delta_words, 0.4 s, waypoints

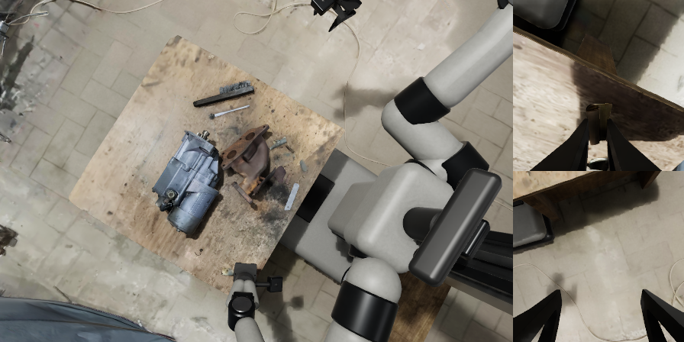R 191 840 488, -32 90 -28, -65 0 76, 61. L -35 1008 -254, 0 100 0, -7 0 -100, 14. Camera 1021, 0 100 7, 100 0 0

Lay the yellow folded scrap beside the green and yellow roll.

R right 0 tipaway 0 open 1 L right 0 open 15
